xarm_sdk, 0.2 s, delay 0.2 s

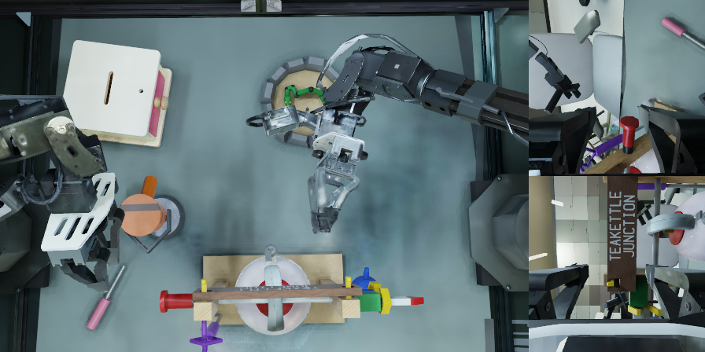R 11 -81 244, -95 31 1, -1 0 -100, 61. L -49 200 242, -77 -1 -64, 64 2 -77, 42. Camera 2 -8 858, 12 0 -99, -1 -100 0
right.set_servo_cartesian([10.8, -81.2, 244.2, -89.6, -0.1, 72.1])
right.set_gripper_position(833)
left.set_servo_cartesian([-49.4, 200.3, 242.5, -129.9, -0.5, 91.1])
left.set_gripper_position(569)

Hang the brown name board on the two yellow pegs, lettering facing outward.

finish()
